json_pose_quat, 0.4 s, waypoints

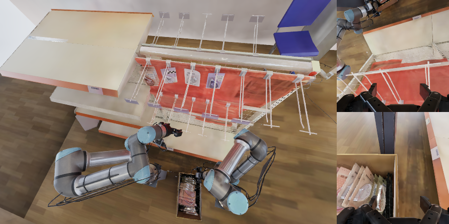R 95 -62 159, -6 55 -83, 99 14 2, 88. L 325 137 881, 45 -28 -85, 29 94 -16, 87. Camera 71 1 1763, 36 21 -91, 25 -96 -12
{"right": {"position": [0.095, -0.062, 0.159], "rotation": [0.210, -0.624, -0.726, -0.196], "gripper": 0.088}, "left": {"position": [0.325, 0.137, 0.881], "rotation": [0.253, 0.123, 0.953, -0.116], "gripper": 0.087}}

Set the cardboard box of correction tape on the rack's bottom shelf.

{"right": {"rotation": [0.211, -0.624, -0.726, -0.196]}, "left": {"position": [0.164, 0.024, 0.802], "rotation": [0.030, 0.192, 0.980, -0.044]}}
